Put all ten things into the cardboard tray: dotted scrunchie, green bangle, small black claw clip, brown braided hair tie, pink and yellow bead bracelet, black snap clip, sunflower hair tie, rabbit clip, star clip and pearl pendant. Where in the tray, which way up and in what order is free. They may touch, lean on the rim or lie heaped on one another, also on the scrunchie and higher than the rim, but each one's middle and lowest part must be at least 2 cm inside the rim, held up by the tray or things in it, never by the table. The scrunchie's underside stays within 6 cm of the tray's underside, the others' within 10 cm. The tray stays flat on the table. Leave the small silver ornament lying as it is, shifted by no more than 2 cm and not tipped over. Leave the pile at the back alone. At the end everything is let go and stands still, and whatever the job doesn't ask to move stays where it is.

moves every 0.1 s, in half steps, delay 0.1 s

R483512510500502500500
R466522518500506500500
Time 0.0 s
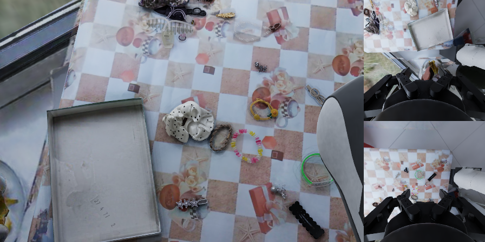C570 R565664300500600498488498401085e549576185 L415658324499600503482503402085e395577206

R426550539500514500500
R390578557498522500500
R363604570496532500500
R352618577494538501500
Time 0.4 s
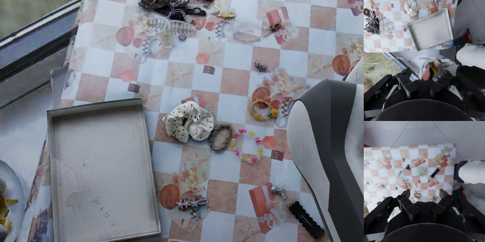C570 R556668305501600501480501402085e549574189 L415658324499600503482503402085e395577206

R348624580494542503500
R348622584494546505500
R351622587495546507500
R353622587495546507500
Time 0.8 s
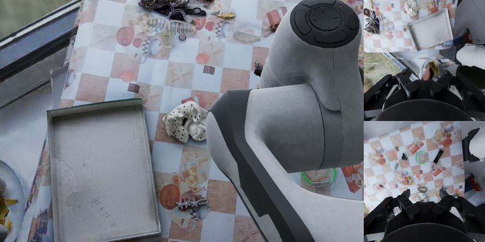C570 R534684316503600503459503409085e547570208 L415658324499600503482503402085e395577206

R362630582495540507500
R378638578494534505500
R410632563494522503500
R435624548492512503500
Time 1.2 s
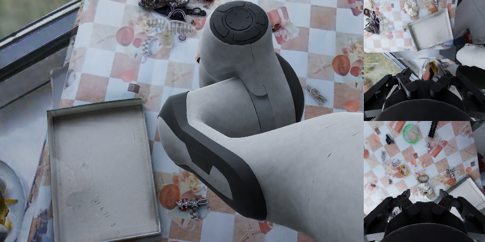C570 R514701326501600503441503419085e546570233 L415658324499600503482503402085e395577206

R463594530494506503500
R482568520
R493538513
R497518508
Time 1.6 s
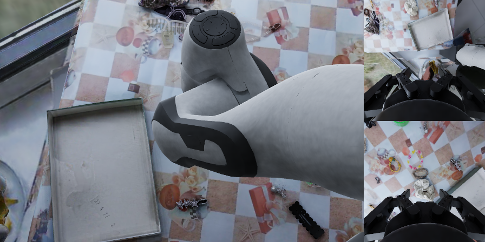C570 R508715330499600500438499421085e547575251 L415658324499600503482503402085e395577206

R499508506
R497506506
R498506504
R500508504
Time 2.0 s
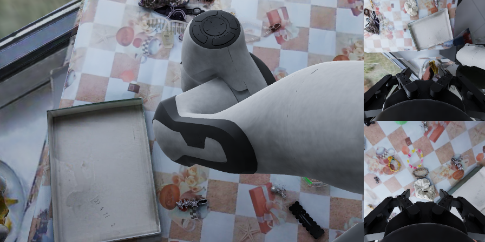C570 R508715331499600500438499422085e547576252 L415658324499600503482503402085e395577206

R500508502
R498508502
R498508502
R498506502
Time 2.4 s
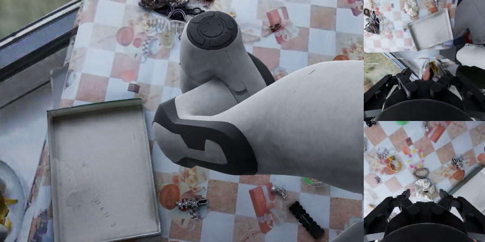C570 R508716331500600501438501421085e547576252 L415658324499600503482503402085e395577206

R498504502
hold
hold
hold
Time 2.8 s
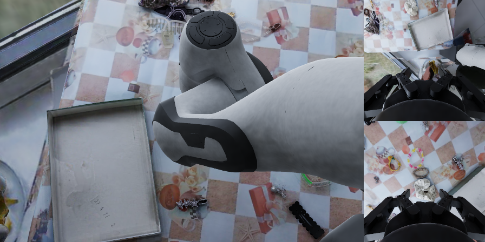C570 R508716331500600500438500421085e547576253 L415658324499600503482503402085e395577206

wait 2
R503510508500474500500
R506520517500448500500
R504540518500452500500
R504558516498468502500
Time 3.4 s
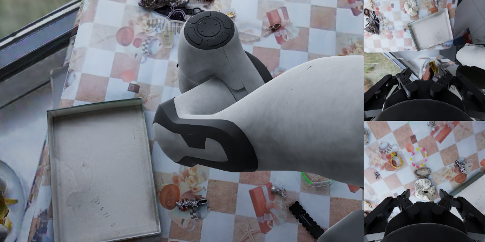C570 R508717332501600501449501414085e547577255 L415658324499600503482503402085e395577206

R503580510498484502500
R501592506498492502500
R498588504
R494578505
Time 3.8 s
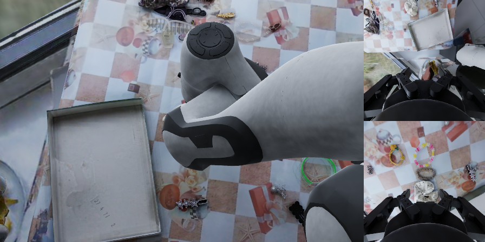C570 R509728333501600501457501410085e547581263 L415658324499600503482503402085e395577206

R493552505
R493530507
R495510509
R497498508
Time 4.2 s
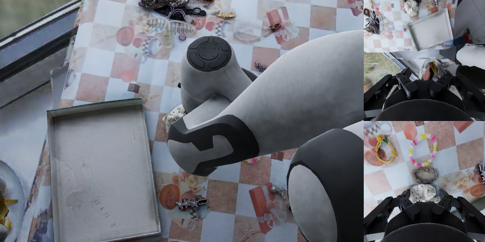C570 R509737332501600499457500409085e546586270 L415658324499600503482503402085e395577206

R499494506
R498494504
R498496502
R500496502
